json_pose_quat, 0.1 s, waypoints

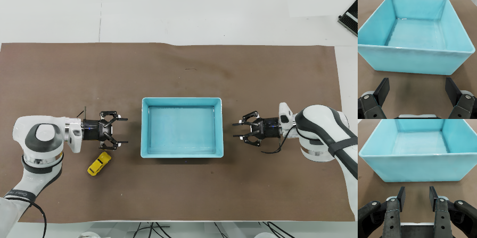R 527 -234 71, -3 82 -57, 100 1 -3, 44. L 520 204 87, 3 -84 -54, -100 -6 4, 87. Camera 454 4 867, 15 -1 -99, 1 -100 1
{"right": {"position": [0.527, -0.234, 0.071], "rotation": [0.340, -0.627, -0.625, -0.317], "gripper": 0.044}, "left": {"position": [0.520, 0.204, 0.087], "rotation": [0.341, 0.645, -0.594, 0.339], "gripper": 0.087}}

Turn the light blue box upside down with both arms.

{"right": {"position": [0.536, -0.225, 0.055], "rotation": [0.356, -0.608, -0.616, -0.353], "gripper": 0.043}, "left": {"position": [0.532, 0.191, 0.049], "rotation": [0.351, 0.615, -0.610, 0.354]}}
